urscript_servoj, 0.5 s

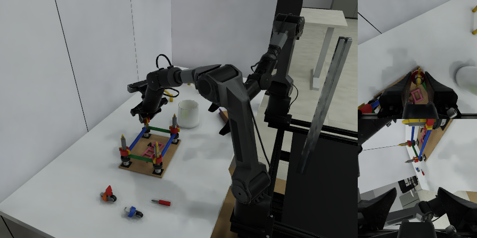R joints 76 93 -43 23 -25 83, 153 111 153, 40 84 -37, -34 -24 -91, 99. L joints -25 109 -83 1 41 3, 430 110 92, 40 -19 -89, -46 -89 -1, 31. Camera -31 842 643, 34 -77 -55, -91 -41 0
servoj([1.3334, 1.6262, -0.7524, 0.4099, -0.4332, 1.4566]) # right
rq_move(2) # right
servoj([-0.4361, 1.8947, -1.4456, 0.0119, 0.7070, 0.0508]) # left
rq_move(177) # left

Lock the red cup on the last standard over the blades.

rq_move(0) # right
servoj([-0.4267, 1.9259, -1.4191, -0.0041, 0.6581, 0.0652]) # left
rq_move(187) # left
